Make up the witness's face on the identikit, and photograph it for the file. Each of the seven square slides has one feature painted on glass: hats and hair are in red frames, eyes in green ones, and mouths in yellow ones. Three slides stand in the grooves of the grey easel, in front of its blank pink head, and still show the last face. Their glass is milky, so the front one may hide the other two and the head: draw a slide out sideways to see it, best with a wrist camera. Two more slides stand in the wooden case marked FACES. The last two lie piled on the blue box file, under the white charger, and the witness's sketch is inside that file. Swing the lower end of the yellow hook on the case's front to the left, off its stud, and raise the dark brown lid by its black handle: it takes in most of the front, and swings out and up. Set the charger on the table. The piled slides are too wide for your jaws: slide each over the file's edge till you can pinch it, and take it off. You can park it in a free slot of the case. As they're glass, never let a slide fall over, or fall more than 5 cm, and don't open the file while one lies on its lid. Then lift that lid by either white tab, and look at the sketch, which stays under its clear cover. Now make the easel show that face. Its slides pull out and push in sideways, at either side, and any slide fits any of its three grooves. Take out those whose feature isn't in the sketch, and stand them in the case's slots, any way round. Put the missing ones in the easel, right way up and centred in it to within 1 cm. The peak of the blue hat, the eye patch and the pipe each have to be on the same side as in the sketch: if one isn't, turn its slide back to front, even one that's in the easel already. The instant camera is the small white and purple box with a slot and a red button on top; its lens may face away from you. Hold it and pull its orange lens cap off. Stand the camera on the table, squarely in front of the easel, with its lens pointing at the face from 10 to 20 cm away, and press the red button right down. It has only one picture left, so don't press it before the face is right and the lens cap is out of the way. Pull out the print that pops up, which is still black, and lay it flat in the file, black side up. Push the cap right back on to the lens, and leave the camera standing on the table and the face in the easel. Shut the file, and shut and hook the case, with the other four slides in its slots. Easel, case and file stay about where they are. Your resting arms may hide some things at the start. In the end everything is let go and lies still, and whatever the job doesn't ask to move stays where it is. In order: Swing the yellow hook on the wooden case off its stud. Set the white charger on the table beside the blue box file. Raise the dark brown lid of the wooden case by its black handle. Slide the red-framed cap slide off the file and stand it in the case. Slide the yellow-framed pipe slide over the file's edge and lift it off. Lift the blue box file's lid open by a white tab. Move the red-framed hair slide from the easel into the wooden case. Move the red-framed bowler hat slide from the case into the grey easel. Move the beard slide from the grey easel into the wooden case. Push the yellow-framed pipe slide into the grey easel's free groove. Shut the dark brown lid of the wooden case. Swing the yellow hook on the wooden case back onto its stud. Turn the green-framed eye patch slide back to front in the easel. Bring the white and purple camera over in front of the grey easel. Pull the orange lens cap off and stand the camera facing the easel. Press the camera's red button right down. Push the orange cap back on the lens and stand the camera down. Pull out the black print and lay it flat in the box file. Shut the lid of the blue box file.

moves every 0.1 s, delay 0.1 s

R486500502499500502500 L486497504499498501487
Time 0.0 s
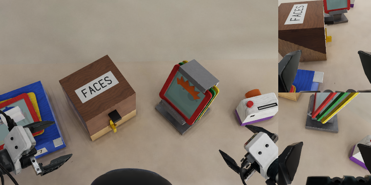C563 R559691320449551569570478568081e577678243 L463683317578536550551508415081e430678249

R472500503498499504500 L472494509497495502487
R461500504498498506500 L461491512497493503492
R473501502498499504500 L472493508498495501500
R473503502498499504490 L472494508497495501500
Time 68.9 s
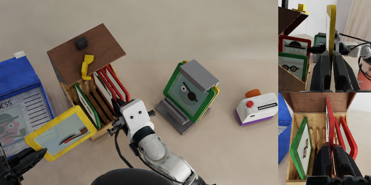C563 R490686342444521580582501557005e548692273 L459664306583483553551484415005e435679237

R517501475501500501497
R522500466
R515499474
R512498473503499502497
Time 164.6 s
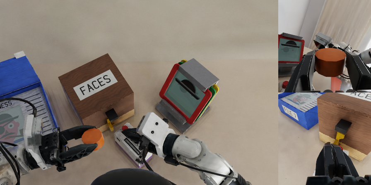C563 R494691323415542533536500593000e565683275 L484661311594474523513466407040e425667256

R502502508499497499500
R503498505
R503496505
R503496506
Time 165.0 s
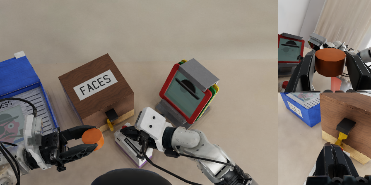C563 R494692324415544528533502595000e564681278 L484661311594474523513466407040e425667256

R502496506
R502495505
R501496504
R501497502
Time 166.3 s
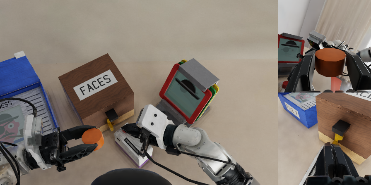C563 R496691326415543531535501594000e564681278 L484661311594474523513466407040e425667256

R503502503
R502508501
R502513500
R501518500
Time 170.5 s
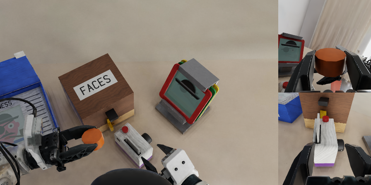C563 R511694313436535569573499568056e570686247 L484661311594474523513466407040e425667256

R497503494498499501509
R497502495
R498502498
R500501499
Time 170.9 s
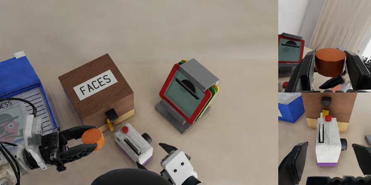C563 R510694311435535567572500569065e570686246 L484661311594474523513466407040e425667256

hold
R497506503
R494511506501501501500
R491514509
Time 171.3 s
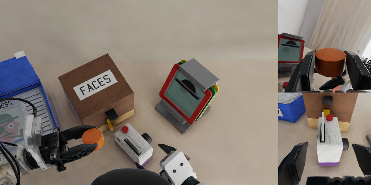C563 R509696312435535568572501569065e569687247 L484661311594474523513466407040e425667256

R490513510
R489510510
R490509509
R492507508
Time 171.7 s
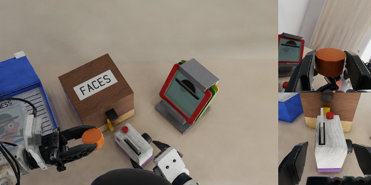C563 R506700315435534568573501569065e567689249 L484661311594474523513466407040e425667256

R495504505
R498502503
R499500501501501500460
R499499501501501500460
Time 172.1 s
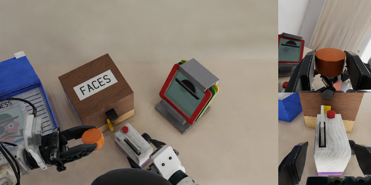C563 R505701316435535568573501569052e565690251 L484661311594474523513466407040e425667256

R499498501501501501460
R499499501501500501460
R499499501501500500460
R499499501500500500460
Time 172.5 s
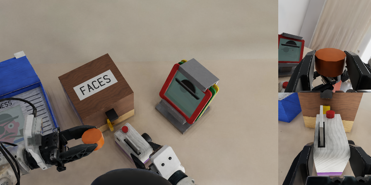C563 R505701317436534569573501568044e565690251 L484661311594474523513466407040e425667256

R499492500
R500484500
R500485500
R500487501
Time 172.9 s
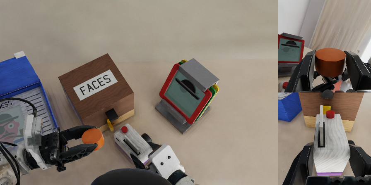C563 R505699316436537568573501568044e565690252 L484661311594474523513466407040e425667256

R500493502
R500494502
R500493502503500502490
R500493502503500502490
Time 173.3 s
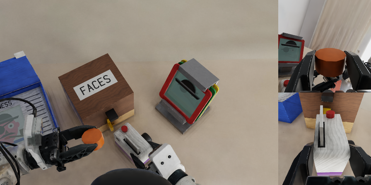C563 R505699316436537568573501568044e565690252 L484661311594474523513466407040e425667256

R500494502
R500498501
hold
hold
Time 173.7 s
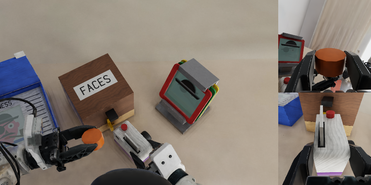C563 R505697317436534569573501568044e565690252 L484661311594474523513466407040e425667256

hold
hold
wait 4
R505495495505490496490 L507499503498500498490
R510489490512480491490 L514498505497500496490
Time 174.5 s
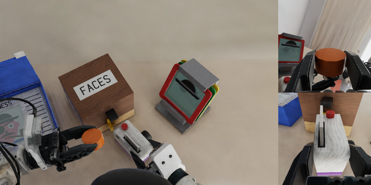C563 R505697316434534567571499571044e568688252 L484661311594474523513466407040e425668257

R513482488517474489490 L520497505496501494490
R510474490520474492490 L521498505495501494490
R509471490521474492490 L521498505495501495490
R509470491523475491490 L521499505495501495490
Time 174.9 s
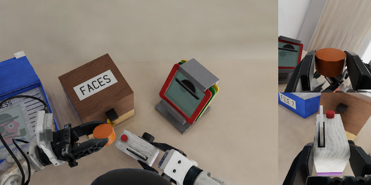C563 R509691310419533549542475587044e576680253 L491660313592469524511462408040e427672260

R509470492524476490490 L521498505495501495490
R509471492524477491490 L521498505495501495490
R510474492524478490490 L522497504495502496490
R511476492525478490490 L522496504495502496490
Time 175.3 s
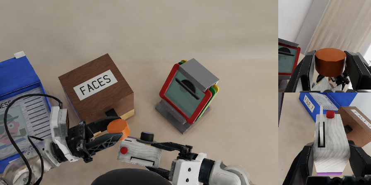C563 R511682305411533530509448585044e580673255 L498659316590466526509457410040e430676265

R511478492526479490490 L521496503495502496490
R511480492526480491490 L520497503495502496490
R511482491526481491490 L519498502495502496490
R512482492526482491490 L519498502495502496490
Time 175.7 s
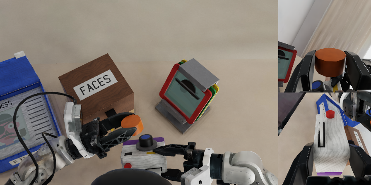C563 R513677300409539514478426563044e582669258 L504657318589463527506452413040e434680268

R509486497517490495490 L514502498497501498490
R505491503508497499490 L510506494
R503494506502502501490 L508509491
R502495507501503502490 L507509491
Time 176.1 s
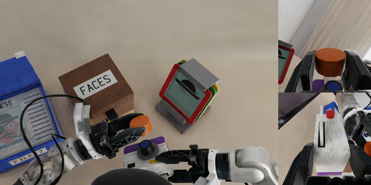C563 R515675298410543509466419548044e582668259 L508660317588463528506448415040e436682269

R502494507500504502490 L506505493
R502494507500504502490 L504501495
R502495506499503502490 L503498496
R501497503 L503498497
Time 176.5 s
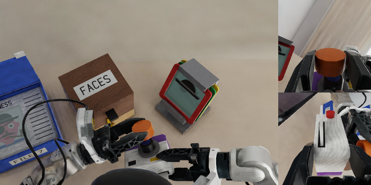C563 R515674299410542511468419548044e582667259 L508661316589463528506449414040e437683268

R501498502 L503498497
L503498497
L502498497
L502498498
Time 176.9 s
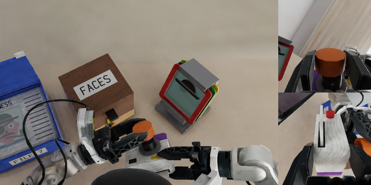C563 R516673299410541512469419549044e582667259 L509661316589463528505449414040e437684268

L501498499
hold
hold
hold
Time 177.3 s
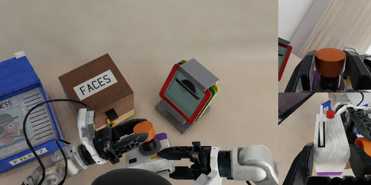C563 R516673299410542512469419549044e582667259 L509661315589462527504449414040e437684268

L501502499
L502505497
L502507496499500500490
L502507496
L502507496
L503507496
